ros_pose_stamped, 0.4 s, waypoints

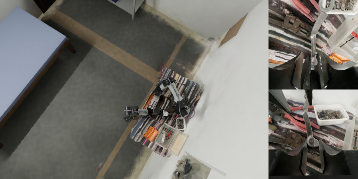R 271 52 130, 75 63 -22, 64 -77 0, 25. L 303 117 181, 24 2 -97, 78 -59 19, 38. Camera 112 -297 1806, -17 16 -97, 68 73 0
right_pose: {position: {x: 0.2714, y: 0.0523, z: 0.1305}, orientation: {x: -0.732, y: -0.269, z: -0.589, w: 0.213}}
right_gripper: {position: 0.0245}
left_pose: {position: {x: 0.3027, y: 0.1172, z: 0.1808}, orientation: {x: 0.885, y: 0.448, z: 0.114, w: 0.047}}
left_gripper: {position: 0.0384}

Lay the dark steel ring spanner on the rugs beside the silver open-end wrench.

right_pose: {position: {x: 0.2713, y: 0.0522, z: 0.1304}, orientation: {x: -0.732, y: -0.269, z: -0.589, w: 0.213}}
right_gripper: {position: 0.0000}
left_pose: {position: {x: 0.3124, y: 0.1098, z: 0.1399}, orientation: {x: 0.885, y: 0.448, z: 0.115, w: 0.051}}
left_gripper: {position: 0.0382}
